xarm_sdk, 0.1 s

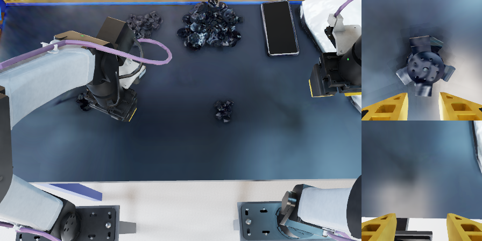R 232 -304 144, 0 -1 -100, 1 -100 1, 45. L 249 130 30, 0 0 -100, -46 -89 0, 24. Camera -12 -23 701, 33 2 -95, -2 -100 -3
right.set_servo_cartesian([232.0, -303.9, 143.8, 179.7, 0.1, 0.4])
right.set_gripper_position(409)
left.set_servo_cartesian([248.9, 129.7, 30.4, 179.9, 0.1, -27.1])
left.set_gripper_position(222)

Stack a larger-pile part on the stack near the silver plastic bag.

right.set_servo_cartesian([231.8, -303.8, 143.8, 179.7, 0.2, 0.5])
right.set_gripper_position(411)
left.set_servo_cartesian([251.6, 136.0, 62.0, 180.1, 1.3, -18.1])
left.set_gripper_position(268)
